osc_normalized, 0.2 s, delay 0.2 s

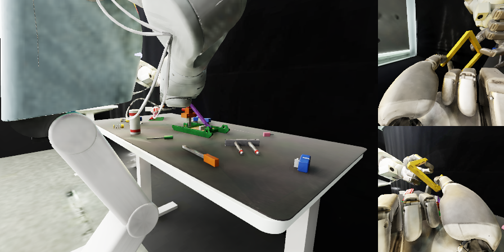R 357 -30 218, 59 60 55, 11 -73 68, 20, tips -35 -81 200, -31 -105 199, -18 -75 101, 2 -78 93, 20 -85 82. L 393 41 286, -40 -84 36, 53 -53 -66, 8, tips -41 91 190, -41 107 192, -21 77 100, 0 79 94, 18 86 83. Camera -139 -683 200, 63 75 -19, 77 -64 0

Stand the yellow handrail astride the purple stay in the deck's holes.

[0.000, 0.000, -0.002, -0.007, -0.010, 0.000, 1.00, 0.014, -0.030, -0.017, 0.010, 0.032, -0.016, 0.000, 0.000, 0.000, 0.000, 0.000, 0.000, 0.000, 0.000, 0.000, -0.001, -0.002, 0.003, 0.000, 0.000, 0.000, 1.00, 0.000, 0.000, 0.000, 0.000, 0.000, 0.000, 0.000, 0.000, 0.000, 0.000, 0.000, 0.000, 0.000, 0.000, 0.000]
